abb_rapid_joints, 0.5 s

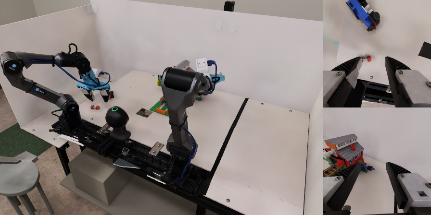R joints 1 74 -35 -41 -19 19, 404 -221 339, 91 25 -33, 35 -89 28, 70. L joints -26 50 -28 9 58 -45, 154 251 213, 29 2 -96, 28 -96 7, 61. Camera -543 -509 840, 71 40 -57, 49 -87 0
T_ROB_R: MoveAbsJ [0.8,74.0,-35.4,-41.4,-18.7,18.7], vmax, fine, tool0;
T_ROB_R: g_MoveTo 69.8;
T_ROB_L: MoveAbsJ [-26.4,50.0,-27.6,9.3,58.2,-44.9], vmax, fine, tool0;
T_ROB_L: g_MoveTo 60.8;

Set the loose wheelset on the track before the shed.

T_ROB_L: MoveAbsJ [-25.9,47.3,-26.0,11.8,63.4,-48.4], vmax, fine, tool0;
T_ROB_L: g_MoveTo 61.5;
